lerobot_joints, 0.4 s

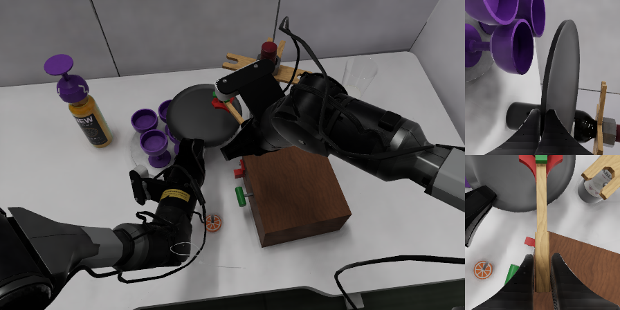R joints 43 95 -76 -16 53 25, 330 -68 222, 47 17 -87, 42 -91 5, 11. L joints -54 113 -45 -46 -55 -69, 376 32 127, 92 -26 -29, 28 -7 96, 4. Camera 17 1 694, 51 -5 -86, -10 -99 0
{"right_j1.pos": 43.1, "right_j2.pos": 94.7, "right_j3.pos": -76.1, "right_j4.pos": -16.1, "right_j5.pos": 52.6, "right_j6.pos": 25.3, "right_grip.pos": 11, "left_j1.pos": -53.5, "left_j2.pos": 113.1, "left_j3.pos": -44.9, "left_j4.pos": -45.9, "left_j5.pos": -55.4, "left_j6.pos": -69.3, "left_grip.pos": 4}

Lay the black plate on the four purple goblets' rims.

{"right_j1.pos": 43.1, "right_j2.pos": 94.7, "right_j3.pos": -76.1, "right_j4.pos": -16.1, "right_j5.pos": 52.6, "right_j6.pos": 25.3, "right_grip.pos": 0, "left_j1.pos": -53.5, "left_j2.pos": 114.6, "left_j3.pos": -48.4, "left_j4.pos": -60.8, "left_j5.pos": -58.4, "left_j6.pos": -63.8, "left_grip.pos": 0}
